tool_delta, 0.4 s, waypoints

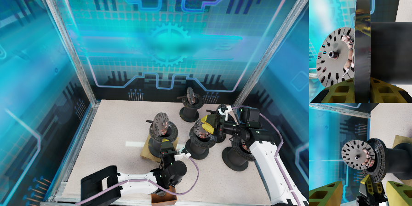R 239 562 393, -85 30 43, 35 94 4, 46. L 55 661 350, -18 2 98, -9 100 -4, 13. Camera 895, 1 73 68, 100 -1 0

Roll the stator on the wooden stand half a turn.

R500499500500500500501 L493482499501496493487
